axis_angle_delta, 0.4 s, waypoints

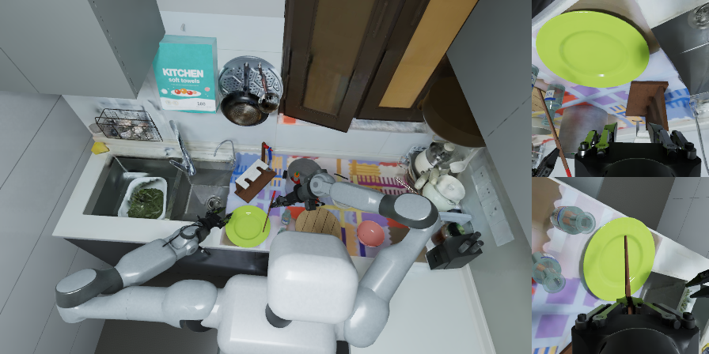R 470 41 187, 2 61 -79, -36 74 57, 7. L 437 238 171, 71 -41 -57, 50 87 0, 45. Camera -89 42 1349, 52 3 -85, 9 -100 2

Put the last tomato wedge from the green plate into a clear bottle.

right position: -0.7 3.6 -5.3; rotation: -0.10 0.80 -0.60 25.6; gripper: 0.0
left position: 0.0 0.0 0.0; rotation: 0.26 0.63 -0.73 0.1; gripper: 4.6
